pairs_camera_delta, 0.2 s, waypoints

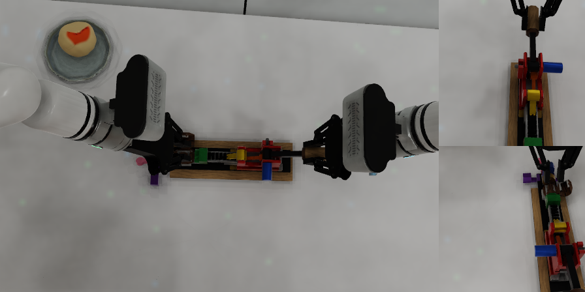R 138 10 842, -53 15 84, 4 -98 20, 18. L -56 7 863, 50 18 84, -3 98 -20, 15. Camera 910, 0 -21 -98

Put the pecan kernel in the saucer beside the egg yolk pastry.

R: position x=+0 y=+0 z=+0 rotation rx=+0.0 ry=+0.0 rz=-0.1 grip=-13 | L: position x=+1 y=+3 z=+7 rotation rx=+0.0 ry=+0.1 rz=+0.0 grip=-1
